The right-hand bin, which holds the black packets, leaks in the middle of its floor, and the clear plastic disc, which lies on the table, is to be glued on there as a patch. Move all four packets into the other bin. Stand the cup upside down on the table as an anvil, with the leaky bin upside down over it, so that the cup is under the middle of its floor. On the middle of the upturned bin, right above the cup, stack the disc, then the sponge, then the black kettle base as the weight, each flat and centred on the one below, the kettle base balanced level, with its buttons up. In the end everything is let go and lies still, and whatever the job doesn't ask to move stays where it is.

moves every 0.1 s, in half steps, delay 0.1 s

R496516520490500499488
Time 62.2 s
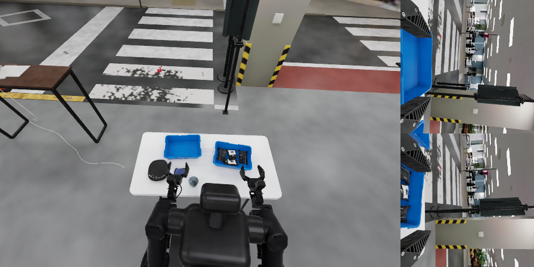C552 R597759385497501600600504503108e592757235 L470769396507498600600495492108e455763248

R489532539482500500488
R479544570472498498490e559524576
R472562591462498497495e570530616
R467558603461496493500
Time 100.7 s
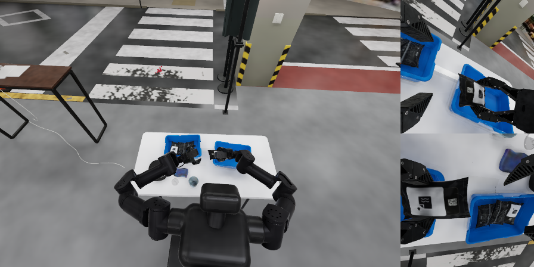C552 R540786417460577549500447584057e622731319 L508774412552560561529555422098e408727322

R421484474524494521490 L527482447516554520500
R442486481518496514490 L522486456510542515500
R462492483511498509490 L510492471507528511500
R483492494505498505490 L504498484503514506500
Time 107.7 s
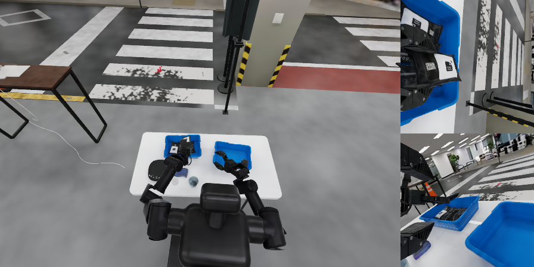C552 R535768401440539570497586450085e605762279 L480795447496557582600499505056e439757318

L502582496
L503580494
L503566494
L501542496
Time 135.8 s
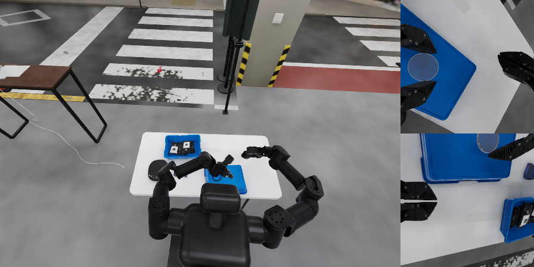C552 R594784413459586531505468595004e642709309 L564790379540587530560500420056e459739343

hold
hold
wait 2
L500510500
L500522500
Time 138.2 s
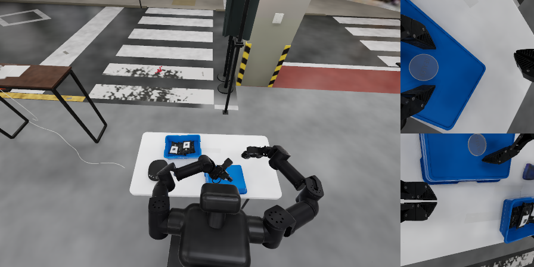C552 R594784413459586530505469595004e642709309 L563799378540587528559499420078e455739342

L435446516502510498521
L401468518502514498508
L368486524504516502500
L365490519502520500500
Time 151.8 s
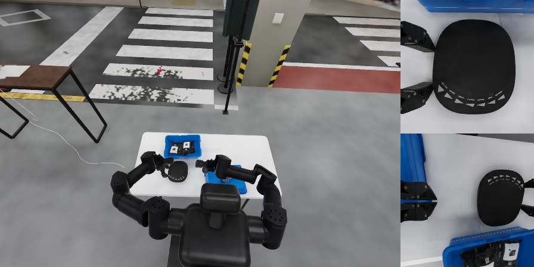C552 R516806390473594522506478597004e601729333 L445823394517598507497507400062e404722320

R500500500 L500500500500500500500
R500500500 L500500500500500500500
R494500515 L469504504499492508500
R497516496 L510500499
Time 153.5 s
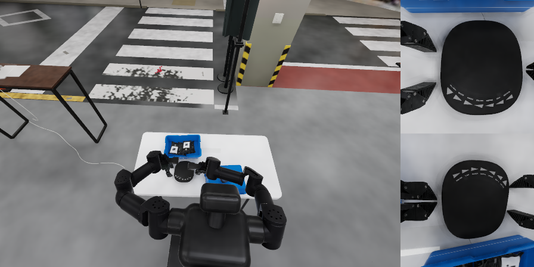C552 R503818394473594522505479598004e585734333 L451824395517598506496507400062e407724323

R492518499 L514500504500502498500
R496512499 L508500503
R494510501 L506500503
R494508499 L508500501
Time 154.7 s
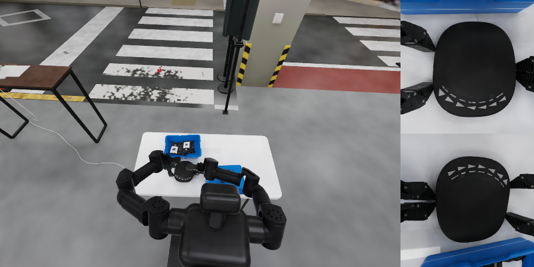C552 R500822394473594521505479598004e581735333 L454824396517598506496507400062e408724324

R508500501e504500501
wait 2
R500500500 L504500499
R498500502 L506500499
R494500501 L508500499
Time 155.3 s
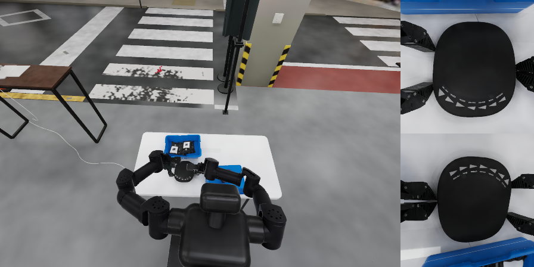C552 R501822394474594521506479598004e581735333 L455824396517598506496507400062e408724324

R492500501 L510500499
R492500501 L510500499500502500500
R488500500 L512500500500504498500
R486498500 L514500500
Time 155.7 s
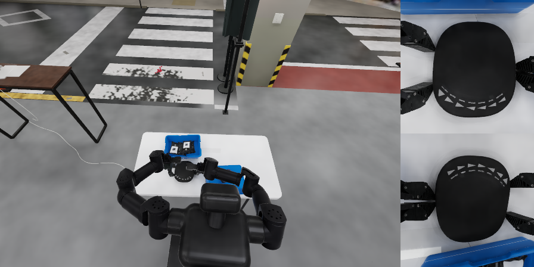C552 R501822394475594521506480598004e580735333 L455824396516598506496507400062e409725325

R484498498 L518500498
R484498496 L518500498
R486498496 L518500498
R486498496 L519500496
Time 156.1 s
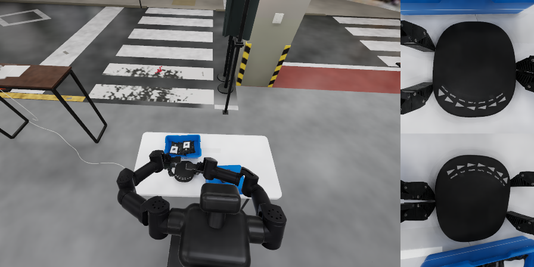C552 R501822395475594521507480598004e580735333 L455824396516599506496507400063e408724325

R486498496 L519500496
R486498496 L519500496
R486498496 L519500496
R486498496 L519500496
R486498496 L519500496
R486498496 L519500496
R486498496 L519500496
R486498496 L519500496
R486498496 L519500496
R486498496 L519500496
R485492494 L517494494
R485486492 L517488494
R485476490 L517478492
R483466492 L515472492
R480466497 L513472496
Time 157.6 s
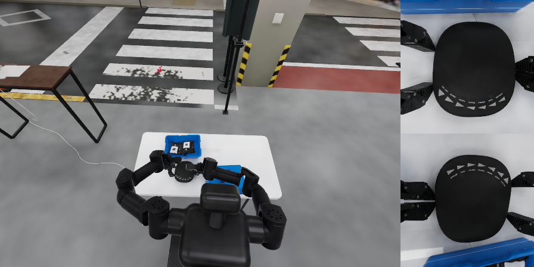C552 R501820393476595521506480598004e580735333 L455821395516599506496506400063e408724324

R480470499 L512476498
R482478500 L514486498
R482484502 L516492500
R482486502 L514494500
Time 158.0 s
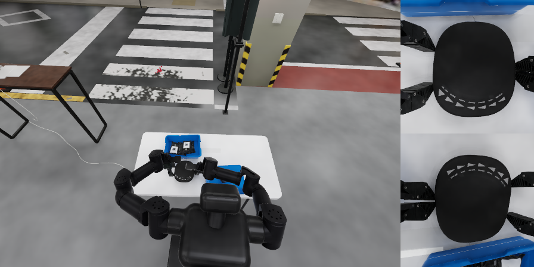C552 R501818392476595521506480598004e581734334 L455819394516599506496507400063e406722323

R482486502 L514494500
R482486502 L514494500
R482486502 L514494500
R484488500 L514494500
R484488500 L514494500
R484488500 L514494500
R484490500 L514496498
R484490500 L514496498
R484490500 L514496498
R482490500 L514496500
R482490500 L514496500
R484490500 L514496498
R484490500 L514496498
R482476496 L515482496
R483462494 L515468494
R483440494 L515446492
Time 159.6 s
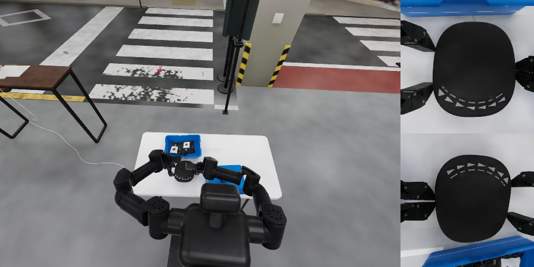C552 R501815392476595521507480598004e582733334 L455816394516599506496506400063e405721322

R485428490 L515434490
R485422490503498504500 L517428490
R485422490503498504500 L517428490
R491428489 L524434489
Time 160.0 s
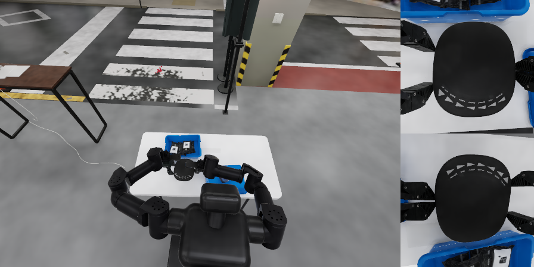C552 R501802389476595521507480598004e585729336 L456804391516599505496506400063e402717321

R497432490 L528438489
R510446485 L544450487501506496500
R522454487 L554460489500506498500
R540470485499498504500e552482501 L572474489500506498500
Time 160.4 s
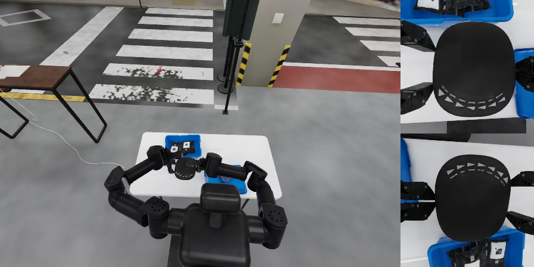C552 R507793387476595522507480598004e591726337 L461794389516599505496506400063e402714321

R550478486501500504500e563484494 L584484490502506496500
R558484485 L590492489502508496500
R558488485501498504500 L590494489502508498500
R560492485501500504500 L592494489500506498500e544532536
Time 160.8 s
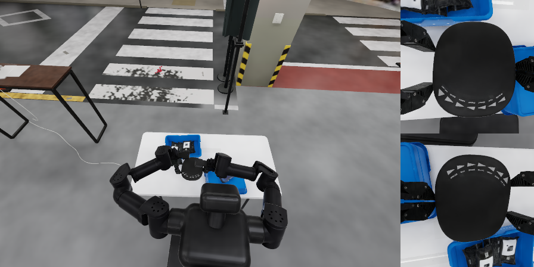C552 R522791384476595522509480597004e604724335 L476793387516598505494506400063e407717327

R561490483 L592494487500506498500e548532536
R559492483501500504500 L592496487501506496500
R559492483 L590496487500508498500
R559492483 L590496487502508498500
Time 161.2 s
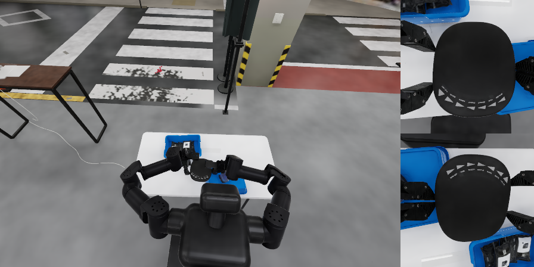C552 R538791381477595523512479597004e619722328 L492793385517598505492506401063e417722334

R559490483501498504500 L590496487502506498500
R559490483 L590496487500506498500
R556492485501500504500 L590496489500506498500
R556492485 L588494489500506498500
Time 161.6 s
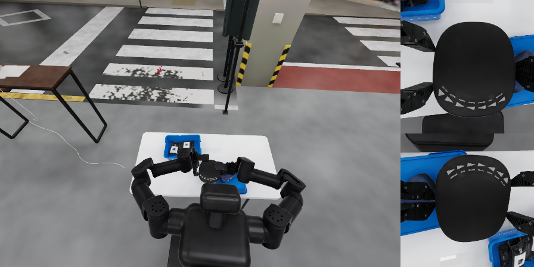C552 R554791378478595523514480597004e632717318 L509793383517598504490506401063e429725341

R556492485e555464450 L588496489500506498500
R558490485501498504500e551464448 L590494491502506498500
R558490485 L590494489502506498500
R556492485501498504500 L588494489500506498500
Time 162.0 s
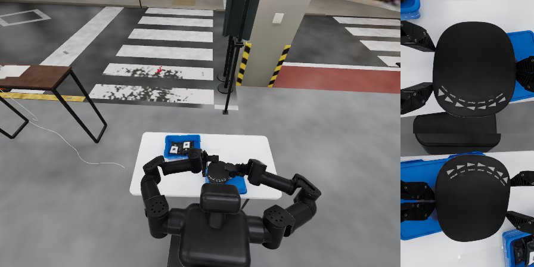C552 R570790376478595523516480597004e643711307 L525793381517598504488506401063e443726346

R557494483502500502500 L590496489500506498500
R540496485 L574496489502506498500
R524496489 L556494491
R501496494501496504500 L533494494
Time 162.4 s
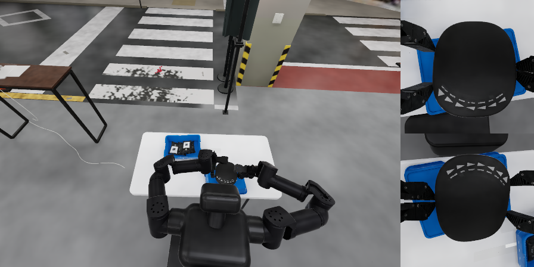C552 R583790373479595524517479596004e649706297 L538793380517598504486506401063e454727349

R486496496501496504500 L519494496
R478494497501494504500 L510496497
R478494499501494504500 L510496497
R478496499501496504500 L510496497
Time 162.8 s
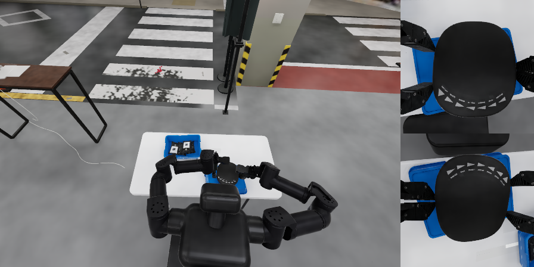C552 R584790373479595524518479596004e650705295 L539793380517598504485507401063e455727349

R478496497501496504500 L510494497
R478494497499494504500 L510494497
R478494497499494504500 L510496497
R478494499501496504500 L510494499
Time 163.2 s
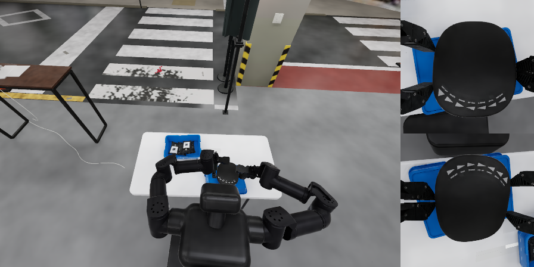C552 R584790373479595524517480596004e650705295 L539793380517598504485506401063e455727349

R478496499501496504500 L510494499
R478496497501496504500 L510494497
R478496497501494504500 L510494497
R478494497501494504500 L510494497
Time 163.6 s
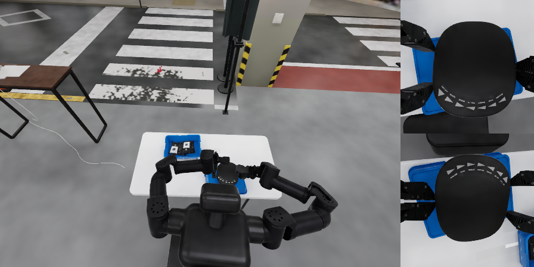C552 R584790373478595525518479596004e650705295 L539793380517598504486506401063e455727349

R478494497499496504500 L510494497
R478496497 L510494497
R478494499501496504500 L510494497
R478494499501494504500 L510494499
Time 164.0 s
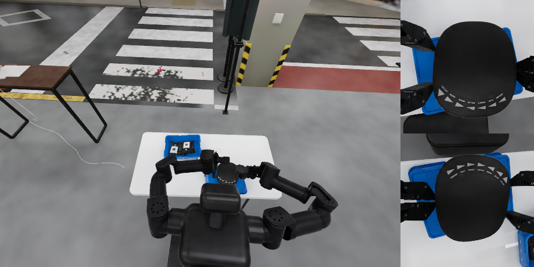C552 R584790373478595524518479596004e650705295 L539793380517598504486506401063e455727349

R478494499501494504500 L510494499
R478500499501496504500 L510500499
R478508499 L510506499
R476518501499494504500 L508516499
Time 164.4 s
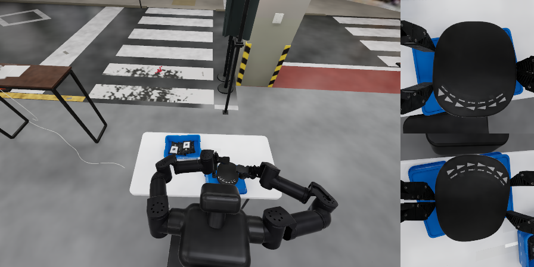C552 R584791373478594525518479596004e649706295 L539794380517598504485507401063e455728349

R474524501499494504500 L506524501
R474522499 L506522499
R474518499501496504500 L506518499
R476514501 L508514499
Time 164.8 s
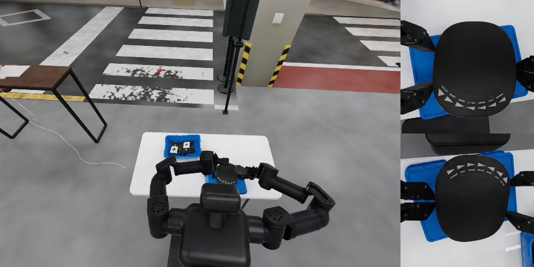C552 R584796374478594525518479596004e649708296 L538799380517598504485507401063e455730348

R476512499499494504500 L508512499
R478508499499494504500 L508508499
R478506497 L510504497
R478502497 L510500497
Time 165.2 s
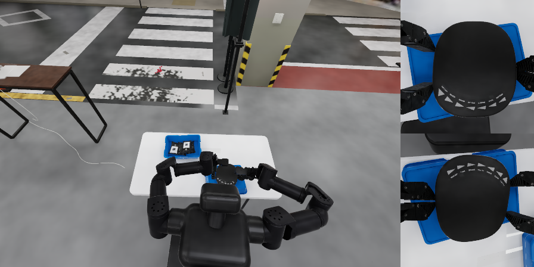C552 R584799374478595524517480596004e648708297 L538801381517598504485507401063e455731347

R478498497 L510498497
R478498497 L510498497
R478498497 L510498497
R478498497 L510496497
R478498497 L510496497
R478498497 L510496497
R478498497 L510496497
R478498497 L510496497
R478498497 L510496497
R478498497 L510496497
R478498497 L510496497
R478498497 L510496497
R482498498 L508496499
R488498498 L508496499
R498498498 L504496501
R506498499 L500496500
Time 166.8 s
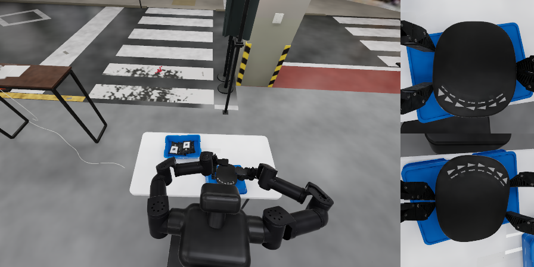C552 R584799374477594524516480597004e649708296 L538801381517598504485507401063e455731347

R519496496502498502540 L486492502500502498540
R531494494500500500540 L473492505500500500540
R543476491498502498540 L460472511500498500536
R547456494500502498540 L458454511500498500519
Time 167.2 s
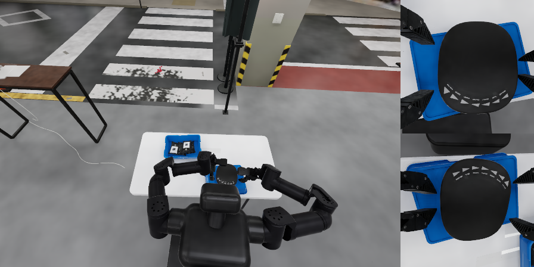C552 R588796372475594523515480597042e651704291 L534799380518598503483506402100e451729347

R544430500502502498540 L462430517502498500507
R538416499502502498540 L466416512
R530426504502502498540 L474428515
R526446503502502498528 L480446512
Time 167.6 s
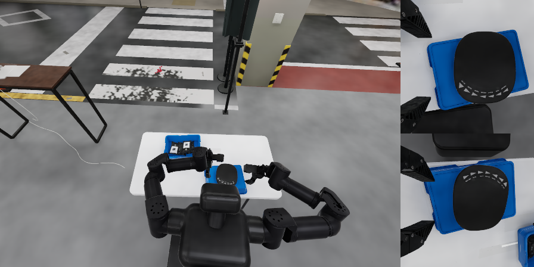C552 R594781372476594524515479597091e653699286 L528784382518598503483506402108e445723349

R514474502500502500516 L487474506
R508492501500502500506 L493492507
R506502501 L494502503
R506502501 L493502505
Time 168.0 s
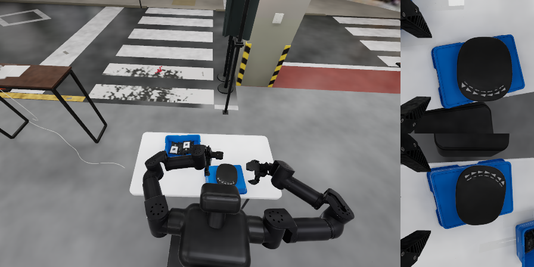C552 R595778372475594524515479597108e654697284 L527780382518598503483507402108e443720350

R506502501 L493502505
R506502501 L493502505
R506502501 L496502503
R504502499
hold
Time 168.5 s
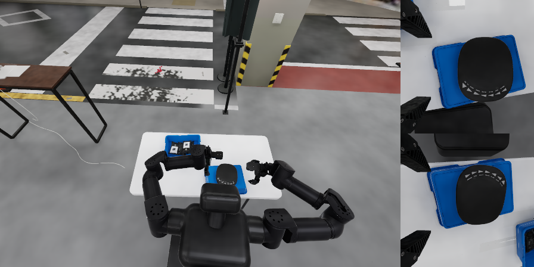C552 R596778372476594524516479597108e654697284 L527781382518598503484506402108e443720350

hold
hold
hold
hold
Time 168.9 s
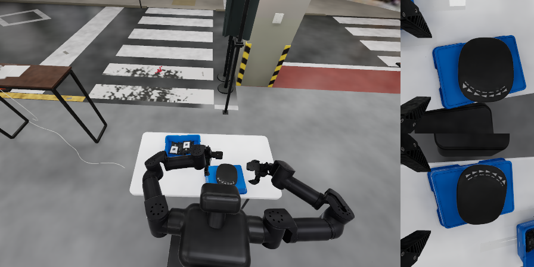C552 R596778372476594524516479597108e654696284 L526781382518598504484507401108e443720350

hold
hold
hold
hold
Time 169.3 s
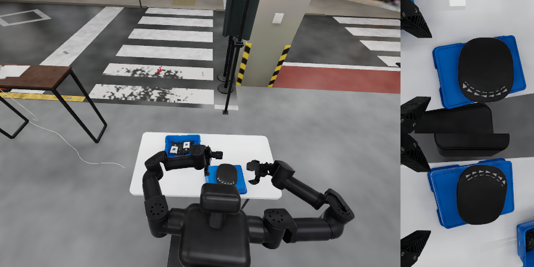C552 R596778372476594524516479597108e654696283 L526781382518598504484507401108e443720350

hold
hold
hold
hold
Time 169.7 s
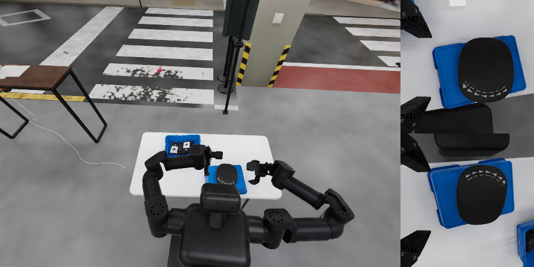C552 R596778372476594524516479597108e654696283 L526781382518598504484507401108e443720350

done
